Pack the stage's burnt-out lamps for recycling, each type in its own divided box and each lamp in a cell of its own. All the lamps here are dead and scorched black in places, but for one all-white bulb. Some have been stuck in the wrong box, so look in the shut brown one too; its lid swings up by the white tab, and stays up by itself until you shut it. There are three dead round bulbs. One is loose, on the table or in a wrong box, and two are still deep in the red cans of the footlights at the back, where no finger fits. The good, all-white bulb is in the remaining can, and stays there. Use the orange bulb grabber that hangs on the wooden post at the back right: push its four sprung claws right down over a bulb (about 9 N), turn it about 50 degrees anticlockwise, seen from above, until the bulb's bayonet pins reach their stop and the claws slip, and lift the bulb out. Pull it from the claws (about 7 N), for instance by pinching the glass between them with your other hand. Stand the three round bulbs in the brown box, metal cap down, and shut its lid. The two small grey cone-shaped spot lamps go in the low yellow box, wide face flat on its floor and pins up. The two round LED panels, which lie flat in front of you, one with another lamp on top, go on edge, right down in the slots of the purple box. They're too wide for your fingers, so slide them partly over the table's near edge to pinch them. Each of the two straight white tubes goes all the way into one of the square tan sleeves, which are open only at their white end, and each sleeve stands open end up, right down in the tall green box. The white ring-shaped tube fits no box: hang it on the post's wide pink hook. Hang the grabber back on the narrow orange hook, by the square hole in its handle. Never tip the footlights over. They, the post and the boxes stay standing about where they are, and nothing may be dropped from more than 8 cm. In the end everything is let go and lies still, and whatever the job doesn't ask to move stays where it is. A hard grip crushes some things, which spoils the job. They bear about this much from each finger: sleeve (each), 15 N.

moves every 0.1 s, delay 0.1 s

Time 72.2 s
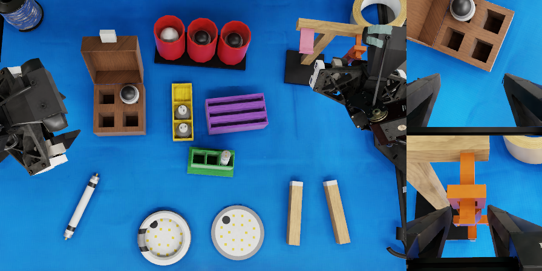C579 R579661317507567574599501490032 L455647284544586528536512407057

R501501501 L497479480492515499500
L501484486495509498500
L503485488496507498500
L503486489497507497500
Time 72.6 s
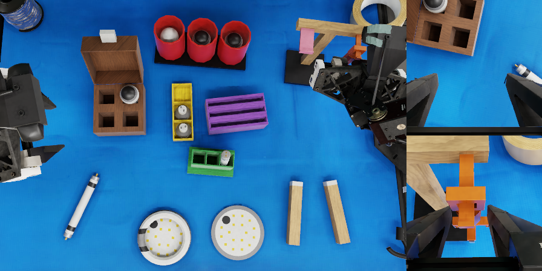C579 R579661317507567574599501490032 L452643279546587516522506403059

L503485489496507497500
L502485490496507497500
L502486490497507497500
L503486490497507497500
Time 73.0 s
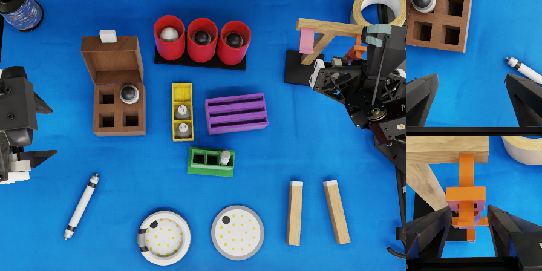C579 R579661317507567574599501490032 L451641276547588510516503401059

L503486490497507497500
L504487492498505498500
L505490494498502498500
L506491496
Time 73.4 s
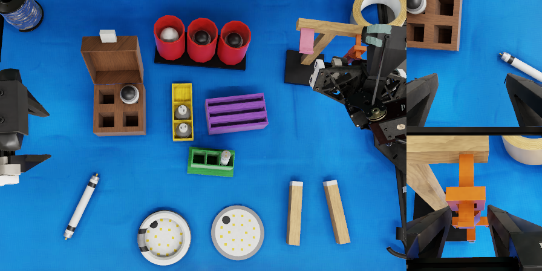C579 R579661317507567574599501490032 L450640275548588507511502401059

L506491496499501497500
L506491496499501497500
L506491497
L505493497
